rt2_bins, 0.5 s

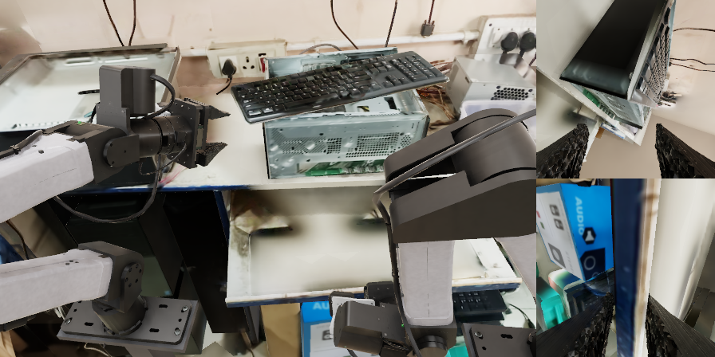R 136 -99 -96, 78 11 -62, 61 10 78, 28. L 273 188 182, 75 -50 -43, 40 -18 90, 55. Camera -250 2 549, 73 15 -67, 13 -99 -8

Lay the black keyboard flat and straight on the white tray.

0 128 128 128 128 128 128 255 135 115 104 112 102 112 101
